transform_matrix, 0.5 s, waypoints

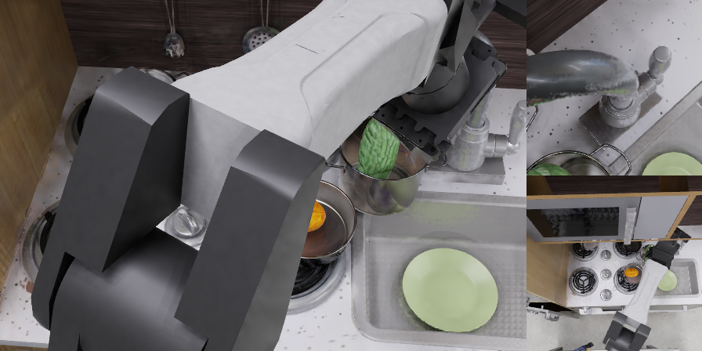R 426 -237 97, 42 -35 -84, -65 -76 -1, 19. Camera -5 -118 607, 60 4 -80, 7 -100 0
matrix: 0.631 -0.655 0.415 0.426 -0.553 -0.756 -0.351 -0.237 0.544 -0.008 -0.839 0.097; gripper: 0.019

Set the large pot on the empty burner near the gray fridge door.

matrix: 0.670 -0.646 0.365 0.422 -0.565 -0.763 -0.314 -0.242 0.481 0.004 -0.876 0.046
